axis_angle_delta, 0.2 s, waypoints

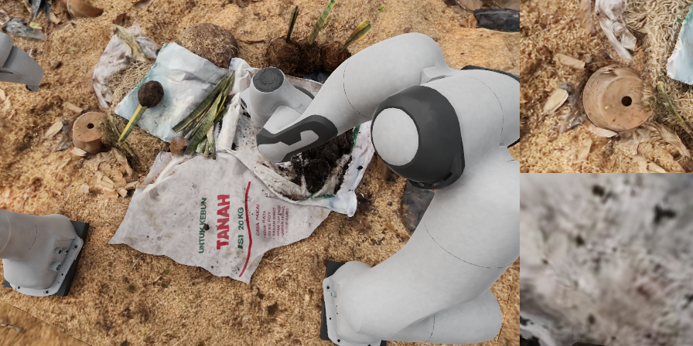R 418 -121 41, -1 0 -100, 69 72 0, 36. L 325 443 317, -3 0 -100, 2 -100 0, 78. Camera 40 -158 923, 26 4 -96, 15 -99 0

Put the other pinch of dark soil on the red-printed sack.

right position: -0.1 -0.1 0.2; rotation: -0.52 -0.28 -0.81 0.2; gripper: 3.3
